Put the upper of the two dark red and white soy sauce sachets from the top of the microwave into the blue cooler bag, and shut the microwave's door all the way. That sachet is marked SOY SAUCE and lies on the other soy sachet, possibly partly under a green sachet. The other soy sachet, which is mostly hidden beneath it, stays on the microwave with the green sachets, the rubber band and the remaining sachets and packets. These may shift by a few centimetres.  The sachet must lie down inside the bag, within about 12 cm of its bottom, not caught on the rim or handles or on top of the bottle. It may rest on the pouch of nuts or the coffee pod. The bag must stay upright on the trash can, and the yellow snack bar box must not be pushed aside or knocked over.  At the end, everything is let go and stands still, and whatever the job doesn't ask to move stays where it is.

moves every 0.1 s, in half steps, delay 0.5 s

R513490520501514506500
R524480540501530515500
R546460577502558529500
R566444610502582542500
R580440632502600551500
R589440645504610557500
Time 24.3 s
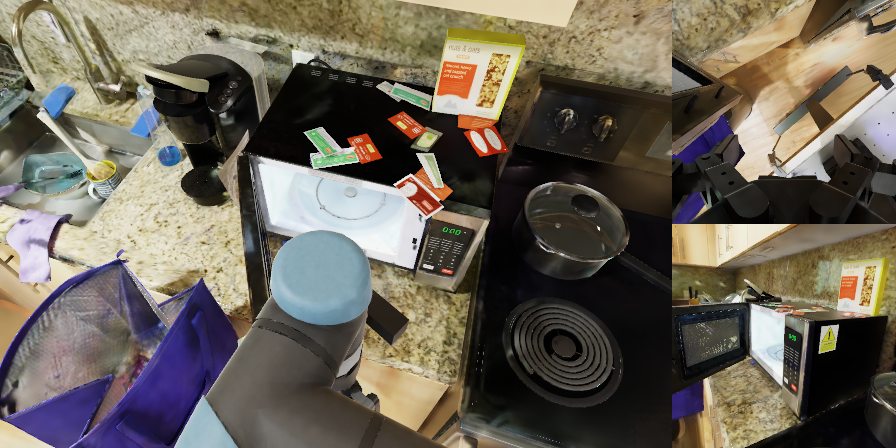C553 R497647294499600500570500429085

R594454649504616559500
R594466649503620560500
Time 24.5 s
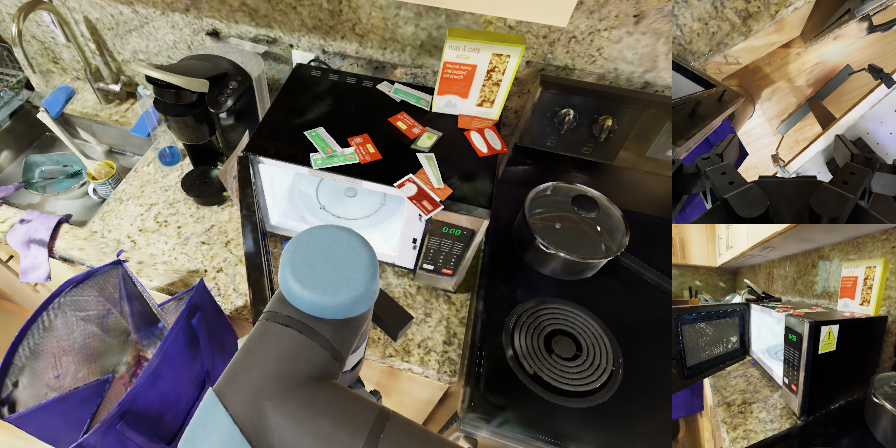C553 R499645298494600501562504422085

R593480647504620562500
R591490644504620562500
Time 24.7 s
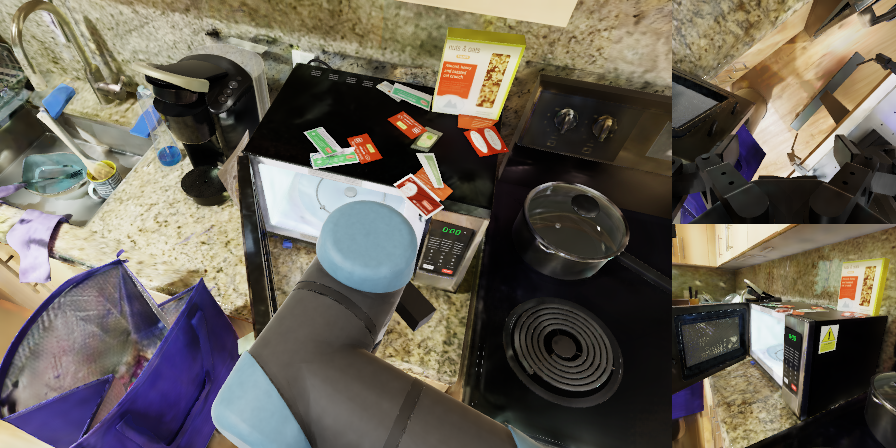C553 R503641306485599503545510411085

R592496646504620562500
R593500647504620562500
